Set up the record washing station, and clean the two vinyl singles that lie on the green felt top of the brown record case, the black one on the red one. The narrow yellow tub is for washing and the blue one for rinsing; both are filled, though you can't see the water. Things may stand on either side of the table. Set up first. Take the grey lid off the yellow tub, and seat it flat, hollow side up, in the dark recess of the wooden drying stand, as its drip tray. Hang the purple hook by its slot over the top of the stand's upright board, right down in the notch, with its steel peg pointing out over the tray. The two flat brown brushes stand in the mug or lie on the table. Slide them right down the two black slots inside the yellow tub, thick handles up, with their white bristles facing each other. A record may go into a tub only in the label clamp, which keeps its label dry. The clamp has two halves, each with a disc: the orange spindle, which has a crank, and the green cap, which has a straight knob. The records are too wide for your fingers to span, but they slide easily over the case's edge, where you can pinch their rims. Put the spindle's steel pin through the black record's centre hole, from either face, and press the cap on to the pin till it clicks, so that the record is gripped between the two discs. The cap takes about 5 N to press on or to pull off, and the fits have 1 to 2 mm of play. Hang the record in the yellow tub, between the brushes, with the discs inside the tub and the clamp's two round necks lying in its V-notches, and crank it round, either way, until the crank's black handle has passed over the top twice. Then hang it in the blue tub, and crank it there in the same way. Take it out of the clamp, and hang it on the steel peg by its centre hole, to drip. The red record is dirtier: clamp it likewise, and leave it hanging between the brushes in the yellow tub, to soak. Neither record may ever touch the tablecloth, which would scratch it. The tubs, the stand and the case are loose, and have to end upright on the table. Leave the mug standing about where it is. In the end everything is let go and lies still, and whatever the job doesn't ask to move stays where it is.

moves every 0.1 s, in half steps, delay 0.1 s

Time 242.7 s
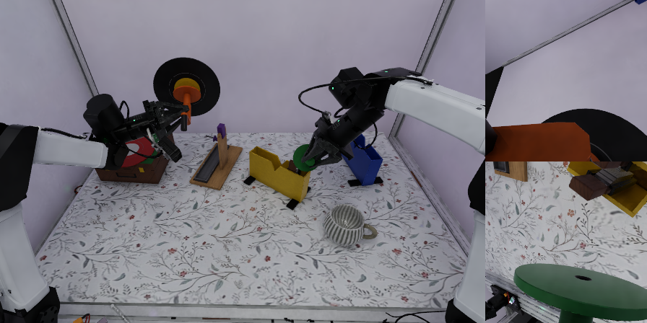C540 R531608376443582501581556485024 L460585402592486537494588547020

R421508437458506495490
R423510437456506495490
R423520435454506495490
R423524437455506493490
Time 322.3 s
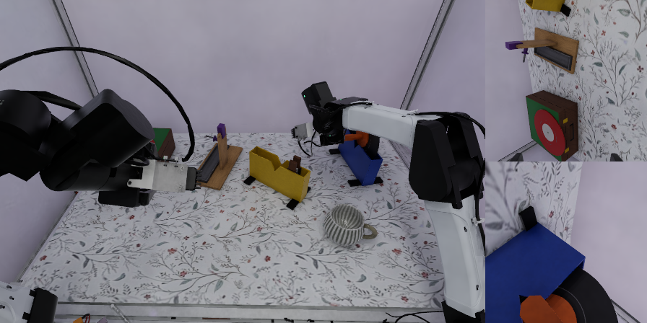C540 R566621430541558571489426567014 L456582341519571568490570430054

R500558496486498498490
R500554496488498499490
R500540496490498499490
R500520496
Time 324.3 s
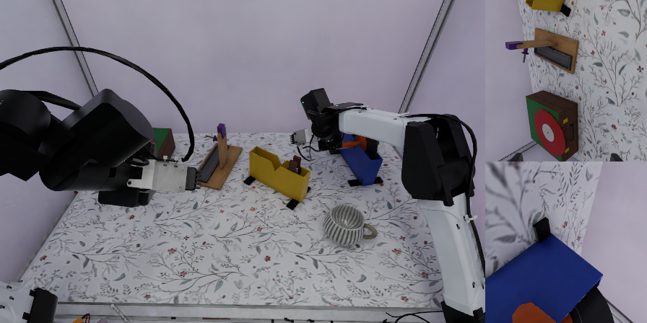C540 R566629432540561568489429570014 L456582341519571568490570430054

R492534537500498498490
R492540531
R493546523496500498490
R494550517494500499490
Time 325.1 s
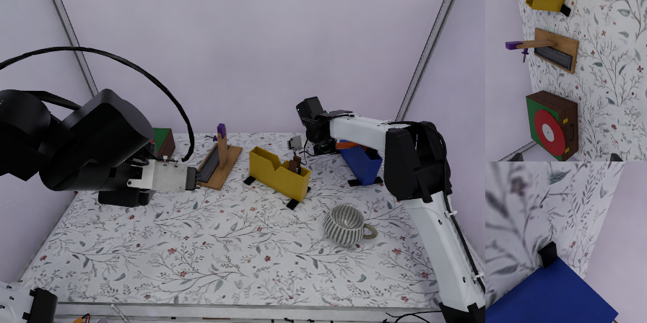C540 R566638438541563566488432572014 L456582341519571568490570430054

R494554467486498498490
R497554457484498498490
R501538452486500498490
R499520452490500503490
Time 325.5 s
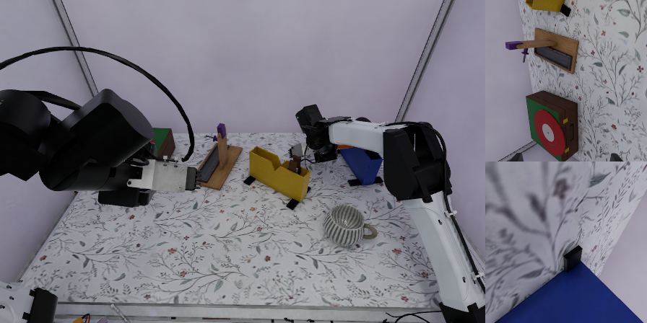C540 R567645434543565562486437576014 L456582341519571568490570430054

R496502451493500505490
R492496449493500507490
R492488449495500507490
R490482449495500506490
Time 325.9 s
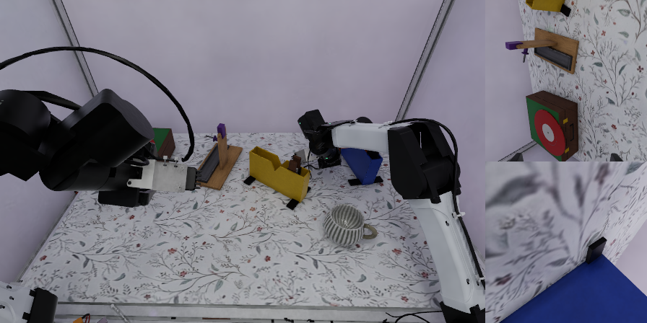C540 R569646428544567560486440579014 L456582341519571568490570430054

R490472450499500506490
R487466454
R486458460504500504490
R486452468506500505490
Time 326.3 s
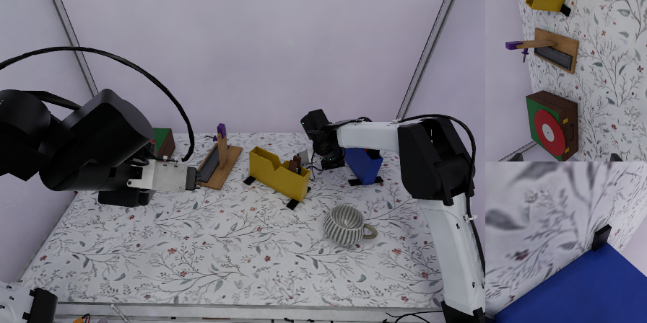C540 R570643423543568559487440579014 L456582341519571568490570430054

R485448476507498505490
R484442484510498503490
R487438494512500503490
R487436505512500503490
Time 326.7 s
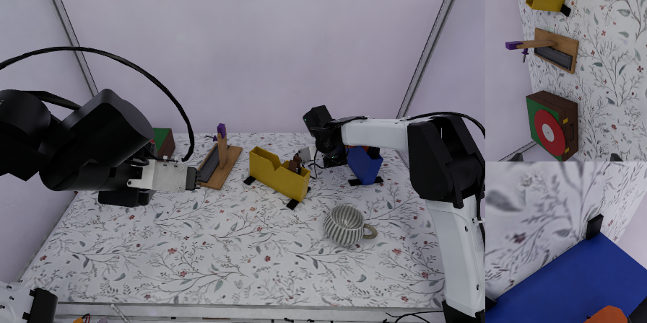C540 R570638421542567561488438577014 L456582341519571568490570430054

R486434517516500504490
R483428526518500504490
R481428540520500504490
R482434548520500502490
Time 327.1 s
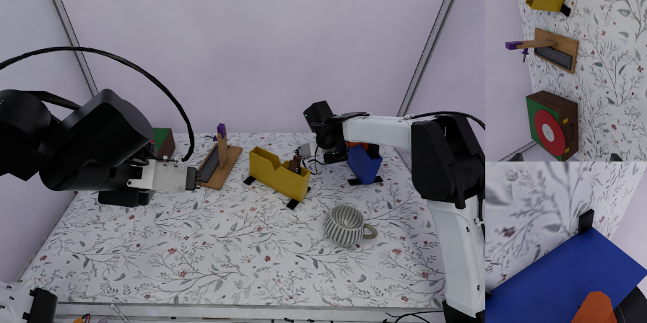C540 R570634423542566562488436576014 L456582341519571568490570430054

R484454553518500502490
R488484551510500497490
R491512547505500494490
R489518547505498494490
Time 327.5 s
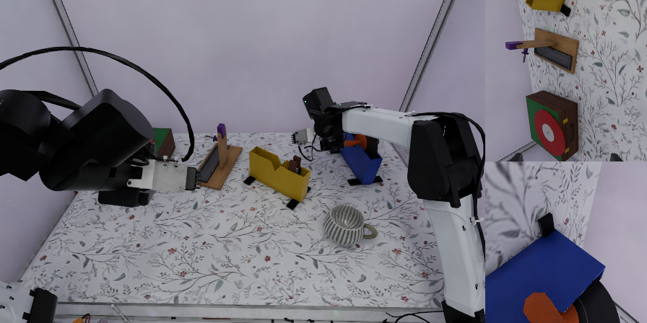C540 R567627430539562568490429570014 L456582341519571568490570430054

R493520542
R496526538502500496490
R497524530
R497526524498500498490
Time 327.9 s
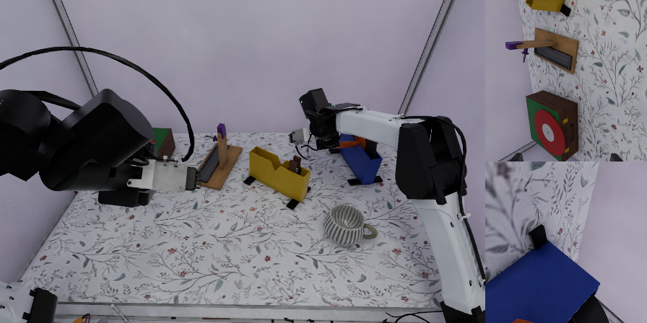C540 R565630435539561569489429569014 L456582341519571568490570430054

R498526516
R499526512
R499528510
R499526508
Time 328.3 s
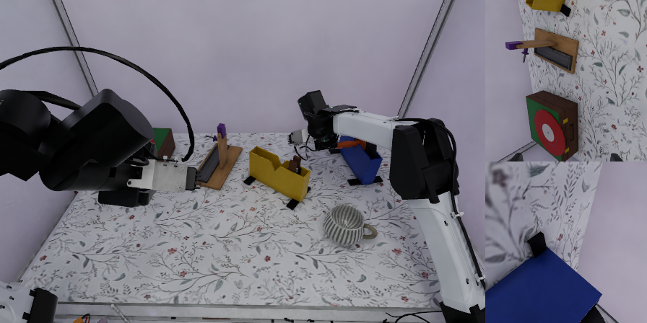C540 R565632437540561569489429569014 L456582341519571568490570430054

R499530506496500498490
R500534504494500497490
R500534502494500497490
R500530502494500497490
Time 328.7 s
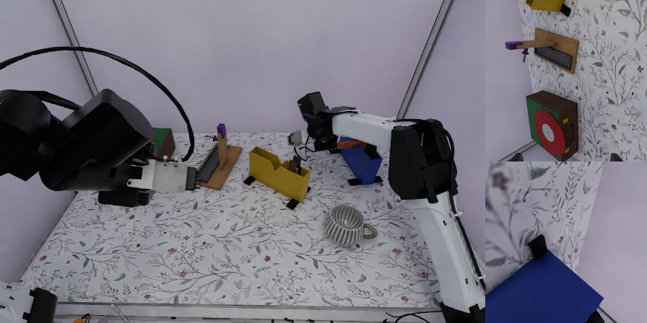C540 R565634438540561569488429569014 L456582341519571568490570430054

R500526500494500499490
R500524500
R500524498
R500524498
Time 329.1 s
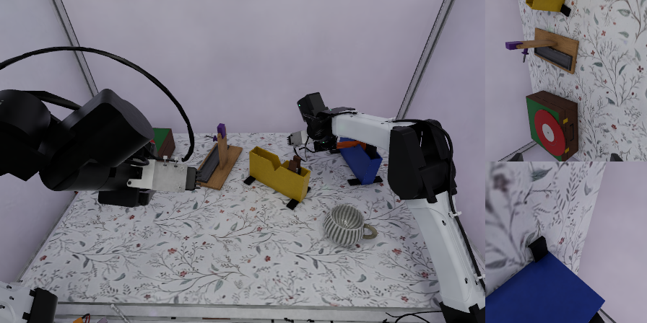C540 R565634438540561569488429569014 L456582341519571568490570430054

R500522498
R500518498
R500508496
hold
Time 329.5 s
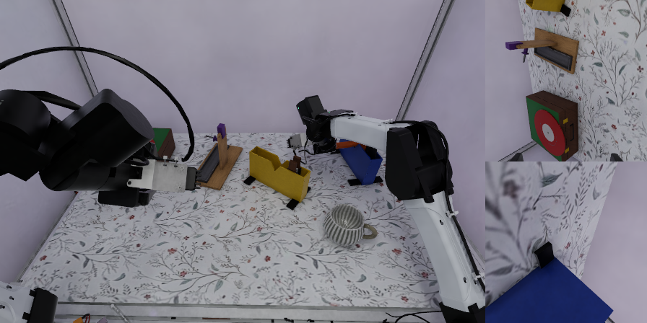C540 R565638438540562568488431571014 L456582341519571568490570430054

R500492498
R502490500
R500490500
R500490500
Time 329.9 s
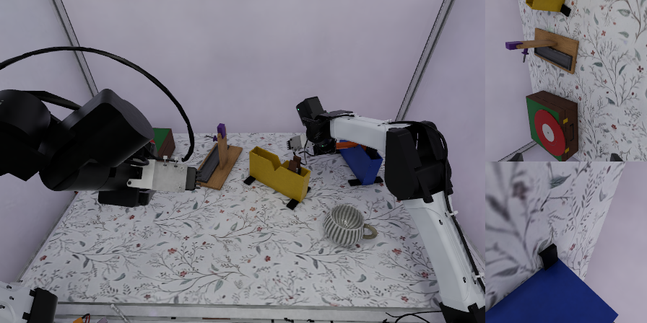C540 R565638438540563567488432572014 L456582341519571568490570430054

R502490500
R502490500
R500490500
R502490500
R502496502
R502504502500502498490
R502518500498502498490
R502530496494502497490
R500542486490500497490
R499552476488500497490
R500558464484500496490
R503564452482500496490
R506546448484500496490
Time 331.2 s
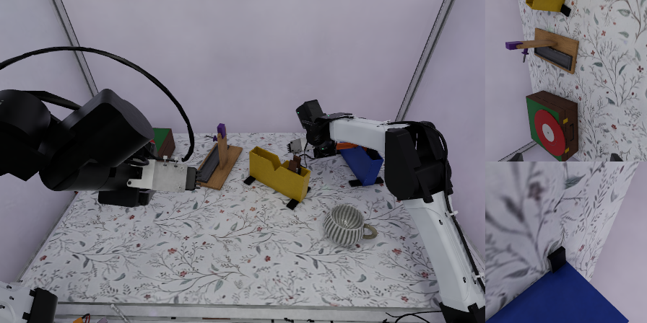C540 R566642435541565564488434574014 L456582341519571568490570430054

R504526450488498499490
R496504451492496503490
R492496451493496505490
R491486453495496506490
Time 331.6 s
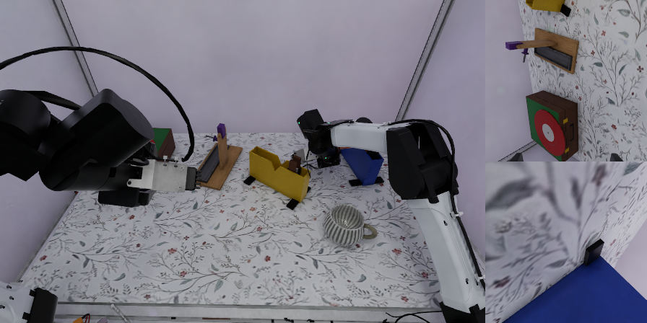C540 R569646428544567559487440579014 L456582341519571568490570430054

R489480454497496506490
R489472458499496506490
R486466462502496504490
R485460470504496504490
